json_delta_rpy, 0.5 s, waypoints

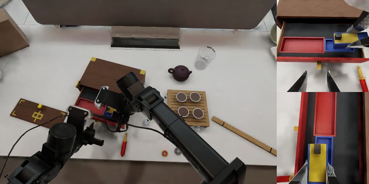R 377 89 115, 9 52 -85, 98 -22 -2, 28. L 316 179 136, 70 -18 -69, -24 -97 0, 26. Camera 154 -3 750, 44 2 -90, 5 -100 0

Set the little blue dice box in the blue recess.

{"right": {"position": {"x": 9.8, "y": 10.2, "z": -15.4}, "rotation": {"roll": -0.2, "pitch": -1.2, "yaw": -1.3}, "grip": 0.00}, "left": {"position": {"x": -0.1, "y": 0.0, "z": -0.1}}}
